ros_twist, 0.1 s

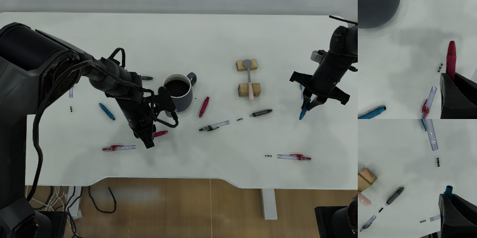R 326 -326 77, -16 7 -99, -51 -86 2, 10. L 245 101 58, -13 -16 -98, -93 -33 18, 10. Camera -62 24 826, 42 0 -91, -1 -100 0

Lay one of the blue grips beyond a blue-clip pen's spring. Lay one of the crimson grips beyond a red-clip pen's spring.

right_twist: {linear: {x: -0.028, y: -0.013, z: -0.033}, angular: {x: 0.06, y: -0.02, z: 0.33}}
right_gripper: {position: 0.000}
left_twist: {linear: {x: 0.009, y: -0.069, z: -0.005}, angular: {x: -0.10, y: -0.08, z: -0.32}}
left_gripper: {position: 0.000}
